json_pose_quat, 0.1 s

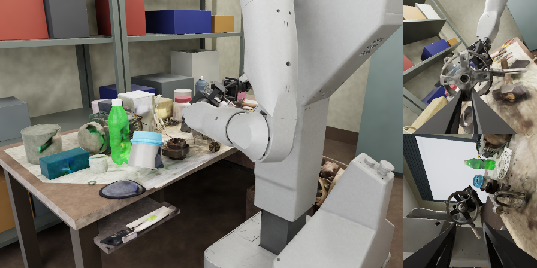R 405 -126 177, -19 98 -1, 8 0 -100, 45. L 372 -16 176, 45 -89 10, -67 -40 -63, 15. Camera -489 942 463, 65 -69 -32, -73 -69 0
{"right": {"position": [0.405, -0.126, 0.177], "rotation": [0.702, -0.705, -0.094, 0.040], "gripper": 0.045}, "left": {"position": [0.372, -0.016, 0.176], "rotation": [0.155, 0.421, -0.523, 0.725], "gripper": 0.015}}

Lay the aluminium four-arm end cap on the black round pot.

{"right": {"position": [0.398, -0.118, 0.178], "rotation": [0.745, -0.662, -0.062, 0.062], "gripper": 0.046}, "left": {"rotation": [0.155, 0.421, -0.524, 0.724], "gripper": 0.000}}
